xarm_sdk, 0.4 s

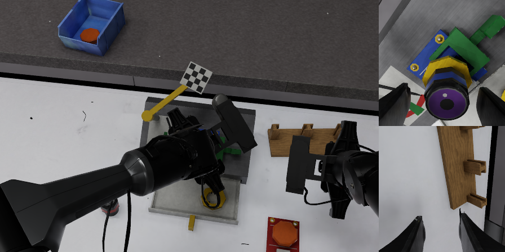R 429 -232 112, 57 1 -82, 82 1 57, 30. L 426 9 108, 57 3 -82, -63 -63 -46, 61. Camera 18 -46 758, 57 10 -81, 18 -98 0
right.set_servo_cartesian([429.2, -232.0, 111.8, 145.2, -0.2, 91.1])
right.set_gripper_position(260)
left.set_servo_cartesian([426.3, 9.2, 107.7, -150.7, -19.5, -55.8])
left.set_gripper_position(519)

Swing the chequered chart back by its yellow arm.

right.set_servo_cartesian([429.3, -232.1, 111.9, 145.1, -0.2, 91.2])
right.set_gripper_position(252)
left.set_servo_cartesian([417.3, 13.2, 162.0, -152.1, -23.3, -57.1])
left.set_gripper_position(524)
